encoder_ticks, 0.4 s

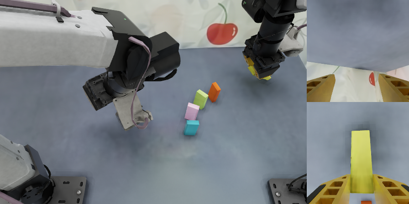R joints 18 104 74 -58 11 90, 329 -237 76, 9 -16 -98, -95 -30 -4, 29. L joints -54 88 60 -65 -33 89, 217 164 115, 42 35 -84, -60 80 3, 61. Camera -101 58 537, 56 0 -83, 1 -100 1
2249,3227,2887,1389,2173,3071,29,1428,3046,2726,1314,1678,3058,61

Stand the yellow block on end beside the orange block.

2211,3173,2898,1368,2000,3090,0,1612,3004,2697,1347,1678,3111,61
